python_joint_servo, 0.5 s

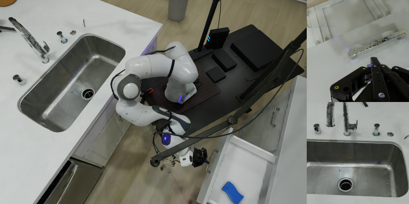R joints -9 76 45 -139 -69 182 -21, 69 488 119, -53 60 -60, -85 -39 35, 0. Camera 414 448 1230, -21 -38 -90, -88 48 0
arm.servo_j([-0.163, 1.326, 0.789, -2.427, -1.206, 3.169, -0.362])
arm.gripper.move(0.000)

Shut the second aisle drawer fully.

arm.servo_j([-0.016, 1.354, 0.764, -2.325, -1.205, 3.246, -0.327])
